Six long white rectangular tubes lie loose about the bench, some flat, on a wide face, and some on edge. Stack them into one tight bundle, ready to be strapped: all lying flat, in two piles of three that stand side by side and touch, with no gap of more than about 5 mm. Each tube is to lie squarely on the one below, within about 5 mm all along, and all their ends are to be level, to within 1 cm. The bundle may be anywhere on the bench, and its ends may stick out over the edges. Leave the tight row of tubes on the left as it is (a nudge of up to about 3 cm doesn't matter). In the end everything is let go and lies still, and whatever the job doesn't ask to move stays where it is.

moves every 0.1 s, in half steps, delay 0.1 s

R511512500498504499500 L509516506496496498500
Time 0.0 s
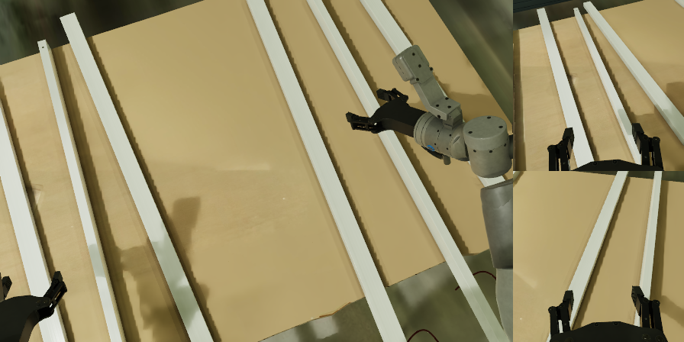C567 R549711376446558561576502564072e605696262 L413708294491554583599500511072e455700175

R522526500497510497500 L515530510494492498500
R532540500493514495491 L528542516493492497491
R535546499493514495491 L530546516491490496491
R538546502493516495488 L533550520491490496489
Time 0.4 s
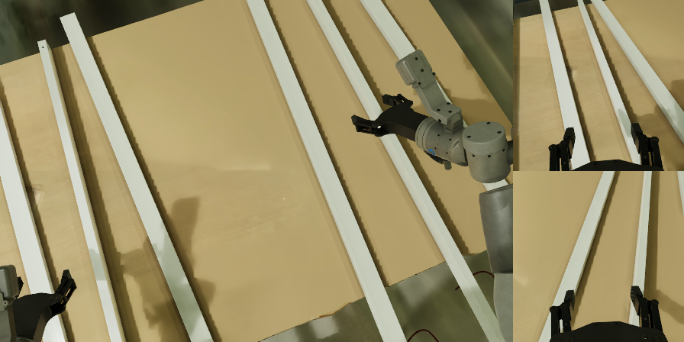C567 R553716377452560564581502559067e604697260 L415714296486558580598500517067e459702177

R537548500491516494493 L533548520491490496493
R535546499491514494491 L533550520491490496491
R537546500493514495494 L533548520491488496494
R535542499493514497491 L532546517491490496491
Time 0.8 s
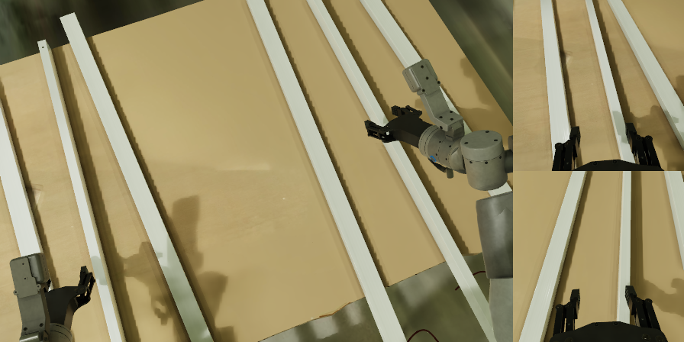C567 R560725377461565565587501550055e602698258 L421724299480564574597500526056e467705183

R529538499494512498493 L528538516493492497493
R523530501497510497500 L519530512494494498495
R513518499496506498500 L513516510
R512514498496504498494 L510514508498498499494
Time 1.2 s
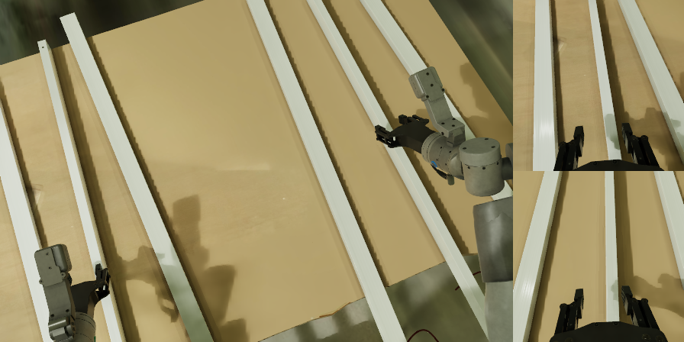C567 R566731377468568566590501543048e600699256 L425731301478568570595500531048e473706187

R513514501498506499494 L509516506498496499495
R513514501499506497500 L512516507496496498500e500500504
R509514499 L510512506e495500502
R511514500498504499500 L509512506497498501500
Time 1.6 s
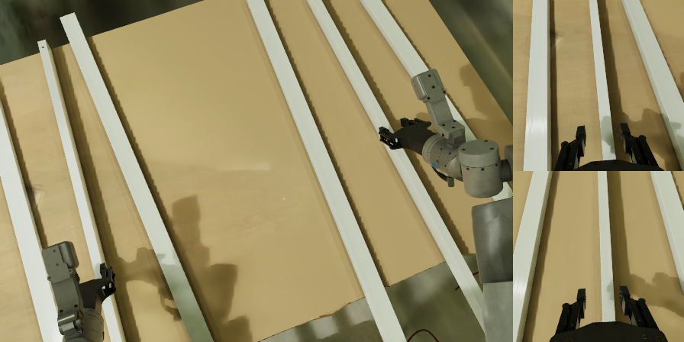C567 R568734377470569566591501541042e599700255 L427734302476569568594499534043e475706188

R511514500496504498500 L507514505
R511512500496504498500 L510514506498498499500
R506506500 L505508504
L505502504
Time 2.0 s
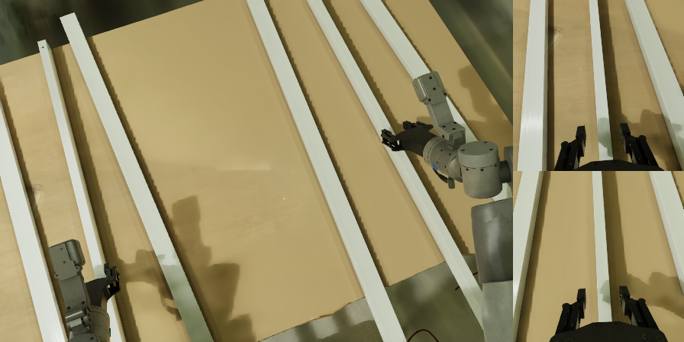C567 R570736377472571565592501538042e599700255 L428737303475570567594500535043e476706189

hold
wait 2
R502512501 L500510500
R502522501 L500522500
R500532500 L500534500
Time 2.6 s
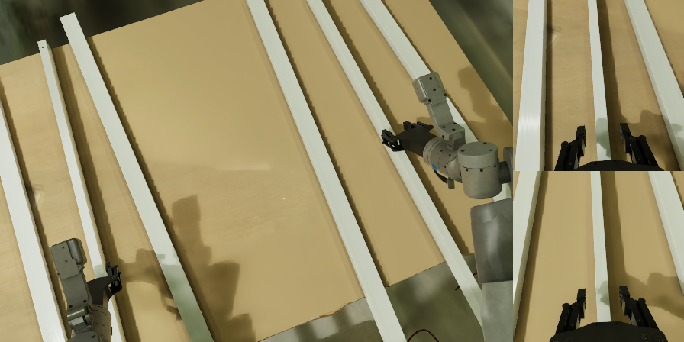C567 R570737377473570566592500538042e599700255 L428738303475570567594500535043e476706189

R501538498 L501540498
R502536496 L502536496
R502532496 L502530496e486498488
R501518498500502500460 L501518498498500499460e485498490
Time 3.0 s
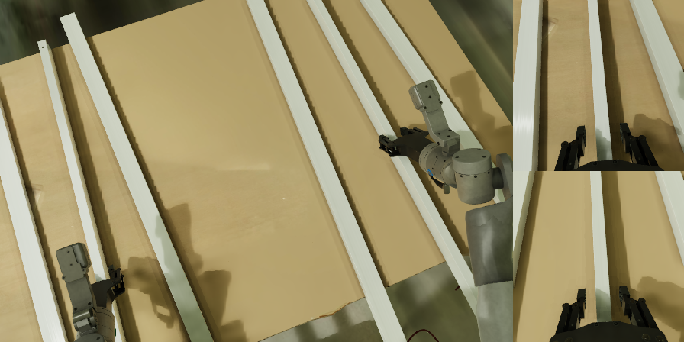C567 R570743377473570566592500538042e598700255 L428744303475570567594500535043e477706188

R501508498500502500460 L497508497497500501460
R498502499500500500471 L501500498500500500470
R500500500500500500484 L500500500500500500484
R500500500500500500483 L500500500500500500484
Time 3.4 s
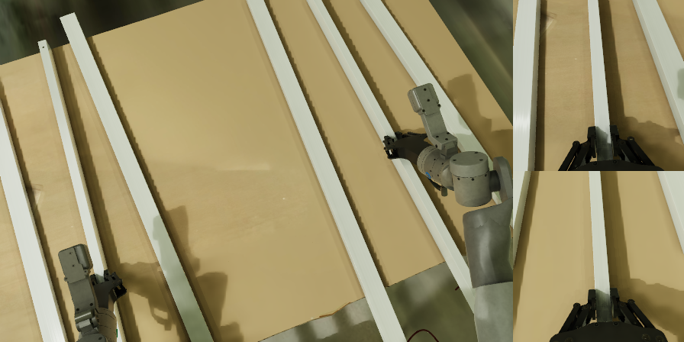C567 R570745377473571566593501537017e597701254 L428746303475571566594500535018e475706188

R500500500500500500483 L500498500500500500484
R500486500 L500484500
R500472500 L500472500
R499450502 L498450504
R500438504 L496436505
R500454506 L493452506e483498504
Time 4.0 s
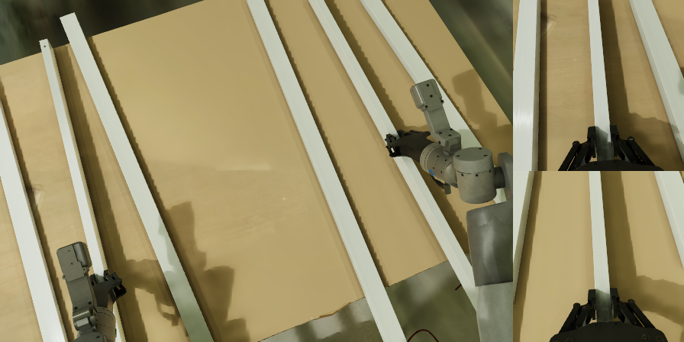C567 R570740376474572565593501537018e598700254 L429741302476572565594500535018e474706188

R498478506 L493476506e486498498
R497494503 L496494500
R498494504 L499494502
R498494504 L498494504
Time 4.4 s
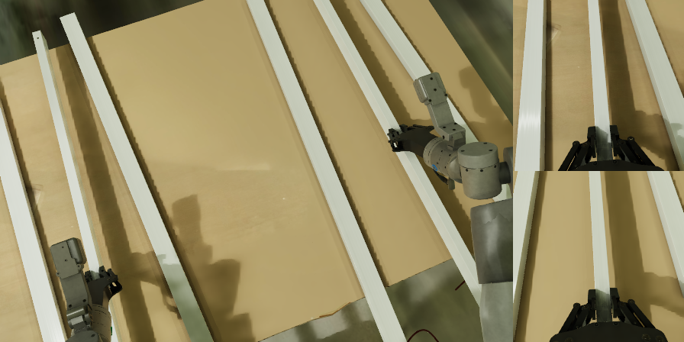C567 R570736377474571565593500537018e598700255 L428737303475571566593500536018e473706189

R498494504 L498496504
R499494502 L499496502
R499496502
hold
hold
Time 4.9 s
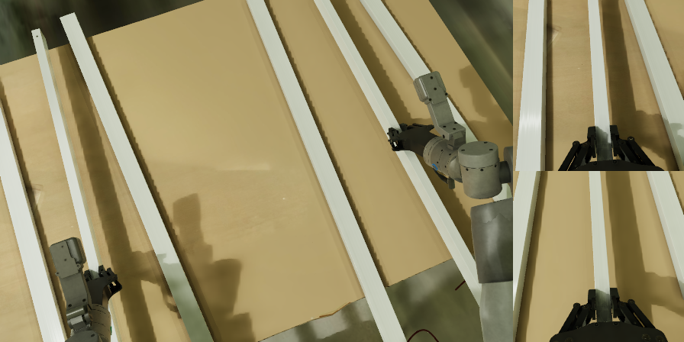C567 R570736377473571565593501537018e598700255 L428737303475571566593500535018e473706189

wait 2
L512500513503500493490
L524500527505500487490
L533500541508500481490
L538500545508498480490
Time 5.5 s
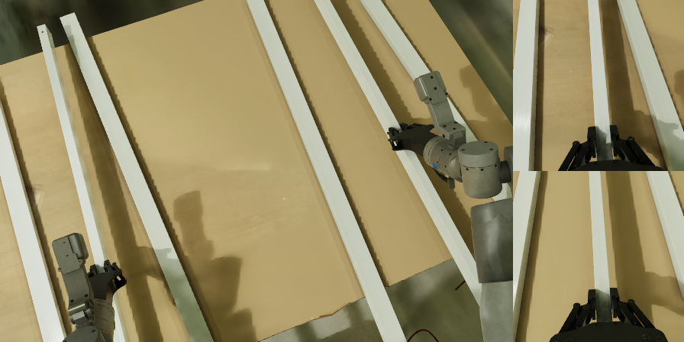C567 R570736377473571566593501537018e598700255 L431737306479571568593494535018e474706191

L540500546509498478490
L540500546509498478490e501498529
L539502548508498480490e494498526
L538502545507500483490
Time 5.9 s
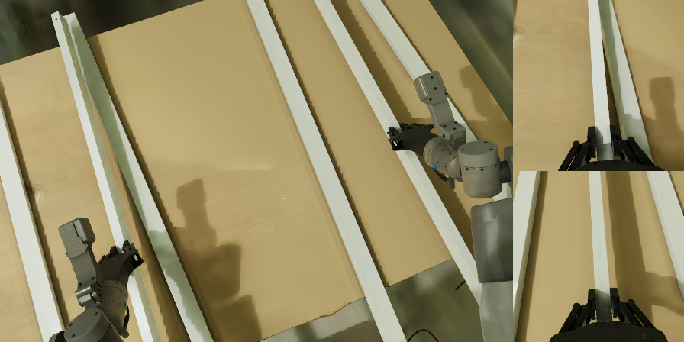C567 R570736377473571566593501537018e598700255 L440737316489569572591477535018e477706198

L541502547506500479490
L543500548507500477490
L541498549509500478490e494496526
L541500547509500478490e485496520
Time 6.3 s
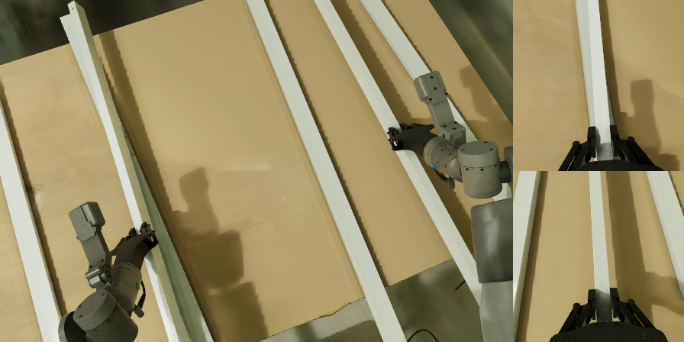C567 R570736377473571566593501537018e598700255 L448737325499566576586462534018e479706204

L538504544508500481490
L540502544506500481490
L545500548506500479490
L541498549509500478490e485494522
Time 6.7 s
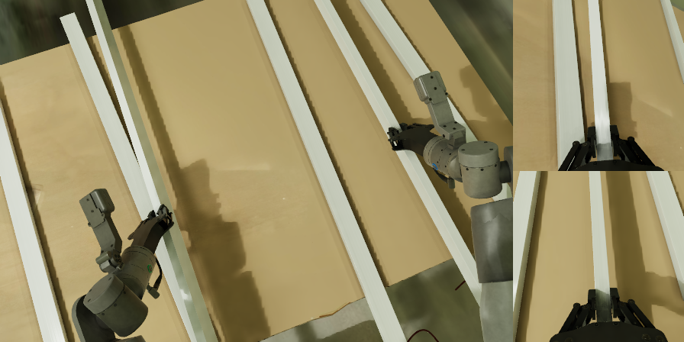C567 R570736377473571566593501537018e598700255 L456737334507561579580449532018e478705209

L540506544508500480490e474494515
L534518540506500485490
L532530532504500484490
L530534527503502486490
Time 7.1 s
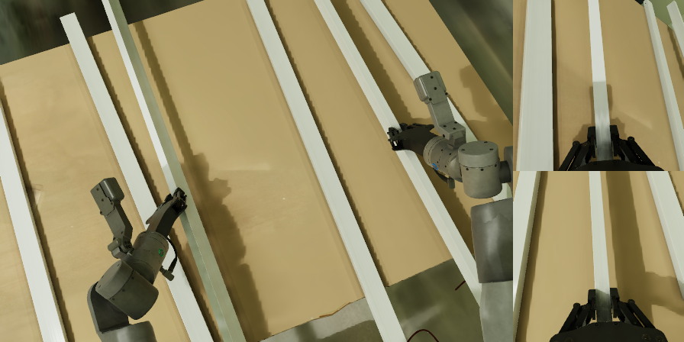C567 R570736377473571566593501537018e598700255 L463739343514555582572437529018e475703212

L519538516501502492490e471496503
L511538509e464496498
L500526500499502502514
L503506499500502500510
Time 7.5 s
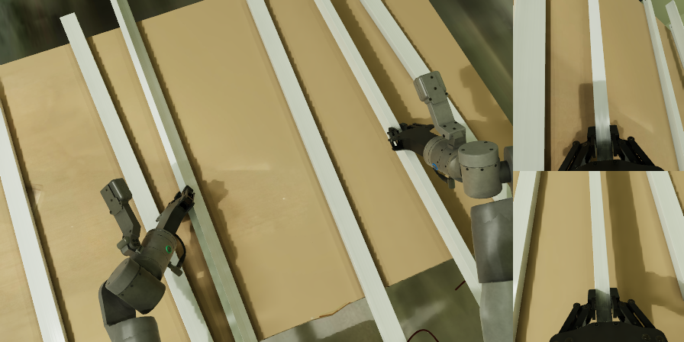C567 R570736377473571566593501537018e598700255 L465746345517553583569433528018e472703214

L500492500501500498521
L497494497500500500514e479498494
L491488494498500499520e471498491
L489482491497502501513
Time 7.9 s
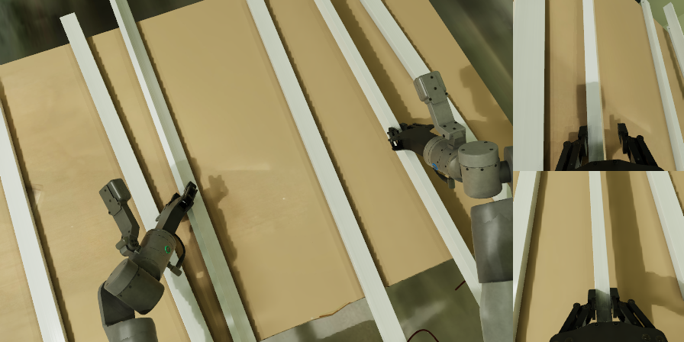C567 R570736377473571566593501537018e598700255 L465744345517552583568432528041e470703213

L488484487495502511509
L483498478492498520500
L482506469487498527500
L484506465484498530500e488502482
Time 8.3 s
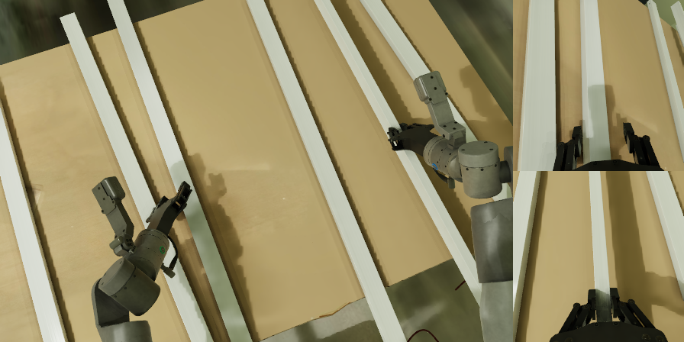C567 R570736377473571566593501537018e598700255 L461741343511557581574441531052e467703211

L483502467485498531500e485500483
L484504465485500533500
L484506465485500533505
L483504467485498531505
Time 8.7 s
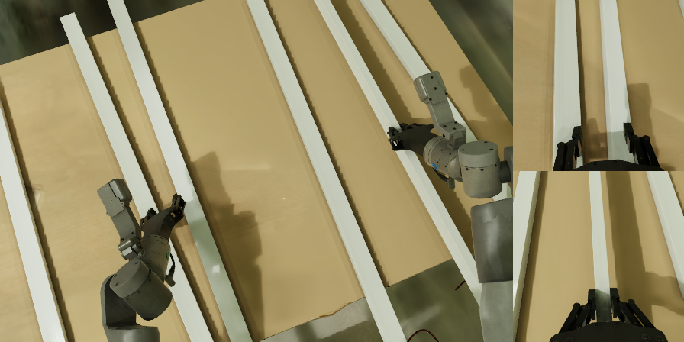C567 R570736377473571566593501537018e598700255 L456741336494566575585463538053e466703208

L494506478491500518500
L495506481491500516500
L488506476490500520500
L492506477491500518500e489498495
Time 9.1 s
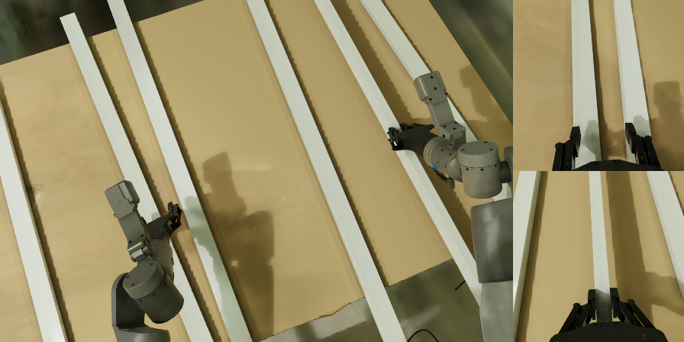C567 R570736377473571566593501537018e598700255 L452741332483569570589480542056e466703207

L497506486494500510500
L496504490494500509500
L492502488494500510500
L493504486492500514500
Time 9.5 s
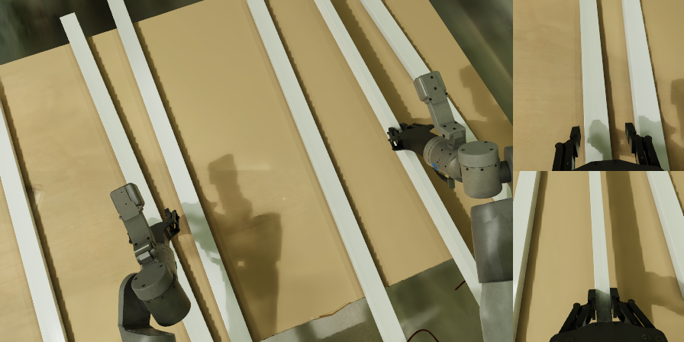C567 R570736377473571566593501537018e598700255 L451741329476570567590489543056e464703207

L493504486492500514500
L494504487493500512500
L499502491495500507500
L502504494
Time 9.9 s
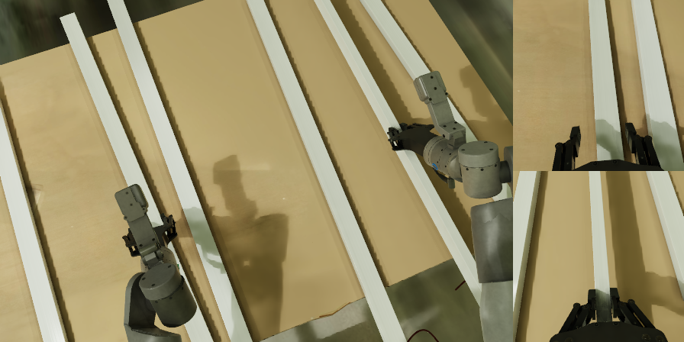C567 R570736377473571566593501537018e598700255 L449741327469570564590499544056e464703207

L503504497e489498500
L503506497e489498500
hold
hold
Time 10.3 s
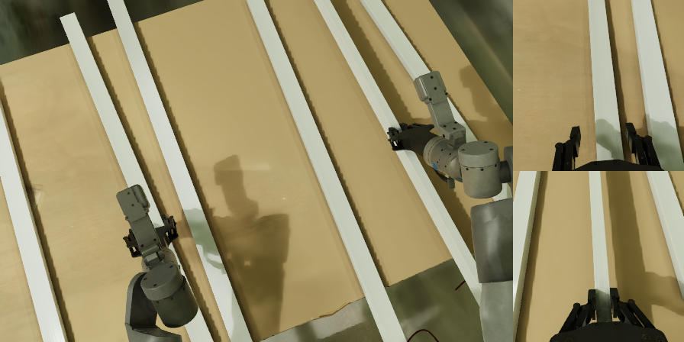C567 R570736377473571566593501537018e598700255 L449741326469570564590499544056e463703207

L503504499
hold
hold
hold
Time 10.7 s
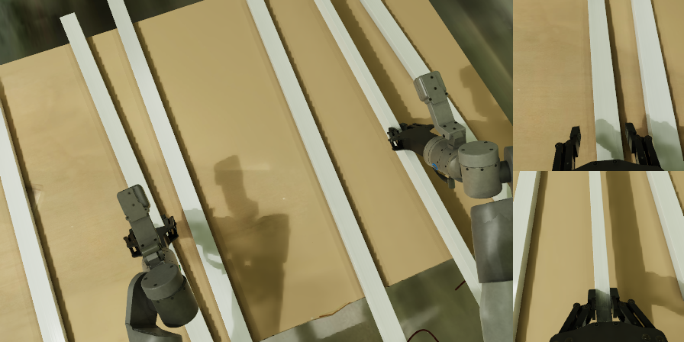C567 R570736377473571566593501537018e598700255 L449741326469571564590500544056e463703207

hold
R483500493498500504490
R464500488497500507490
R441500480495498511490
R429500478494498515490
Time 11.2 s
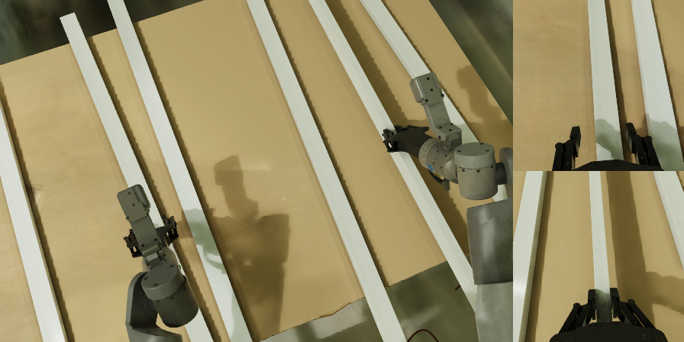C567 R566736376471571565593504537018e596701255 L449741326469571564590500544056e463703207

R424500476493498517490
R447500483495500511490
R452498485496500509490
R448500483495500511490
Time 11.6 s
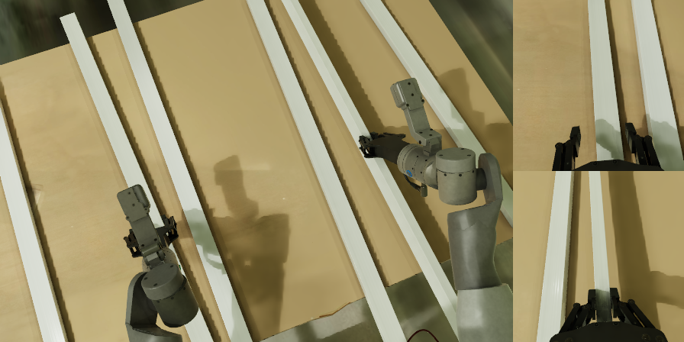C567 R554736372464570562592514537018e589702253 L449741326469571564590500544056e463703207

R432500477494498515490
R426500474494500515490
R424498476494500515490
R445498482495498511490e488502493
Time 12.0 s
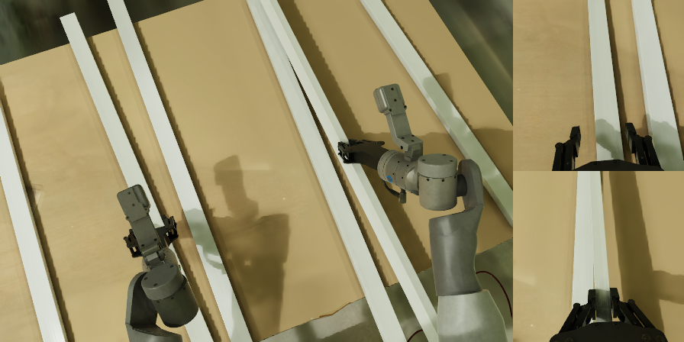C567 R542736368458569559590524536018e583702251 L449741326469571564590500544056e463703207

R445498482495498511490e494500493
R443504477495500511490
R424506469493498517490
R444504477493498512490
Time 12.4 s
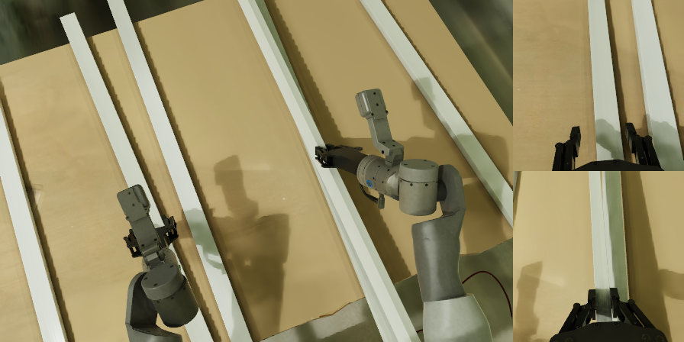C567 R530736364452566557587533536018e578702249 L449741326469571564590500544056e463703207

R445502480494498510490
R435500478495500513490e491500494
R421500472493498517490e492500493
R451506478494498509490
